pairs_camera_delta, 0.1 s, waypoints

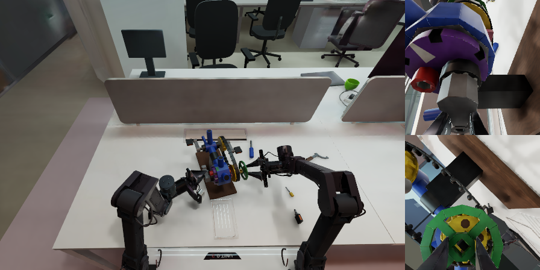R 201 160 893, -94 13 32, 17 98 7, 27. L 16 171 879, 84 -37 39, -2 71 70, 17. Camera 890, 0 -67 -74

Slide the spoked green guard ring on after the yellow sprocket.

R: position x=-7 y=+3 z=-1 rotation rx=-0.1 ry=+0.4 rz=+0.1 grip=-27 | L: position x=+2 y=+0 z=-2 rotation rx=+1.2 ry=+1.1 rz=+0.3 grip=-17
